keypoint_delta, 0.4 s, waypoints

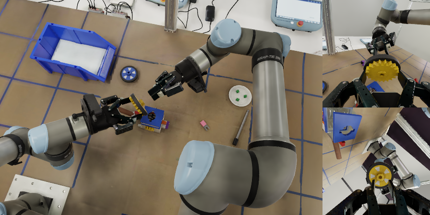R -26 672 265, -81 17 -56, 34 -64 -69, 36. L -86 688 222, 85 32 42, 50 -27 -82, 78. Camera 972, 0 95 31, 100 0 0

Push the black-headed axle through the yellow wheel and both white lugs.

R505500504498502503501497497 L500500500487507521512493479
